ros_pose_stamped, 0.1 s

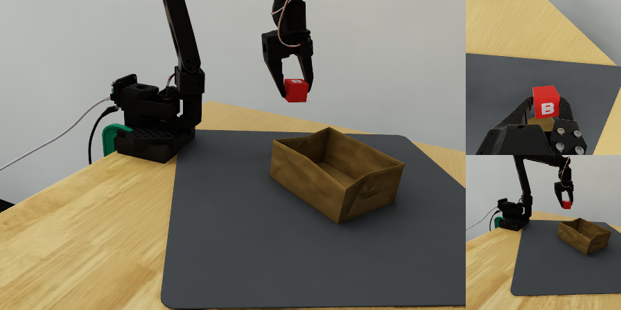R 159 114 91, 14 11 -98, 84 52 18, 31. Camera 279 -501 263, -30 85 -43, 93 35 6
pose: {position: {x: 0.1588, y: 0.1140, z: 0.0915}, orientation: {x: 0.485, y: 0.870, z: 0.082, w: 0.038}}
gripper: {position: 0.0313}

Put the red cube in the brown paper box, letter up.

pose: {position: {x: 0.1844, y: 0.0943, z: 0.0948}, orientation: {x: 0.536, y: 0.839, z: 0.080, w: 0.043}}
gripper: {position: 0.0000}
